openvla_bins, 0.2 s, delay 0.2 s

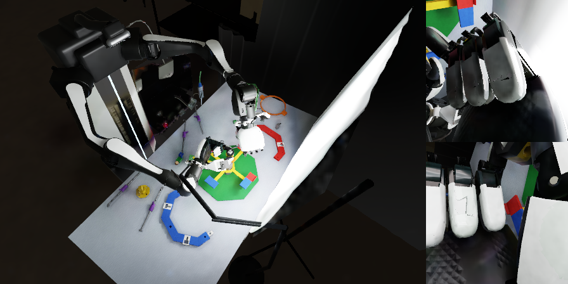R 71 49 969, 82 19 54, 12 87 -48, 31, tips 39 96 68, 40 40 73, 23 74 8, 39 72 -5, 53 72 -17. L 126 9 967, -44 35 82, 33 92 -22, 15, tips 31 -92 69, 31 -50 72, 20 -74 9, 32 -73 -5, 47 -73 -20. Camera 1024, 0 -54 -84

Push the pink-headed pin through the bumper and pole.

128 130 133 130 128 126 0 128 128 128 128 128 128 128 128 128 128 128 128 128 128 128 129 128 128 128 129 128 0 128 128 128 128 128 128 128 128 128 128 128 128 128 128 128
